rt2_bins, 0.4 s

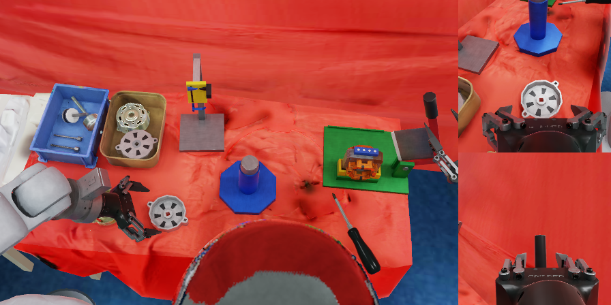R 502 -312 295, 84 53 13, 46 -81 35, 51. L 353 232 45, 27 -55 -79, -90 -43 -1, 102. Camera -33 21 1107, 46 5 -89, 12 -99 0

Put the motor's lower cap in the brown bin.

0 128 128 128 128 128 128 130 134 113 108 127 128 129 0
